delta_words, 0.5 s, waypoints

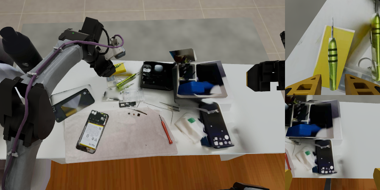R 335 411 252, -2 88 47, 100 0 5, 93. L -105 681 446, 35 91 21, 57 -2 -82, 24. Camera 719, 4 90 44, 100 -4 0

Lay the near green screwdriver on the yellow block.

R tipaway 0 L left 36 up 90 near 43 tipaway 2 open 1
